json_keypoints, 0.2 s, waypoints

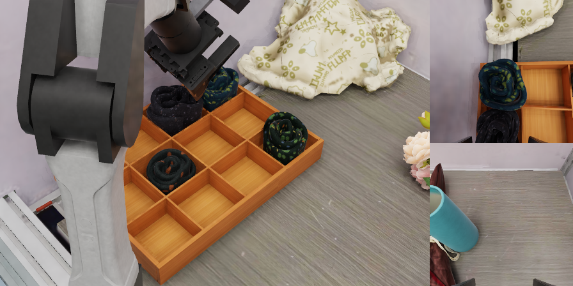R 329 -302 216, 72 0 -70, 0 -100 0, 74. L 325 551 117, 50 17 -85, 3 -98 -17, 73. Camera -121 2 701, 48 51 -72, 73 -68 1
{"right": {"points": [242.5, -301.8, 299.6, 328.8, -255.1, 216.1, 328.5, -349.1, 216.1]}, "left": {"points": [264.6, 530.6, 219.2, 326.7, 504.9, 109.4, 323.5, 596.3, 125.6]}}

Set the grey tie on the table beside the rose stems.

{"right": {"points": [242.6, -301.8, 299.7, 328.8, -255.1, 216.0, 328.4, -349.1, 216.0]}, "left": {"points": [265.6, 531.8, 212.5, 327.2, 508.7, 101.7, 322.4, 600.8, 119.6]}}
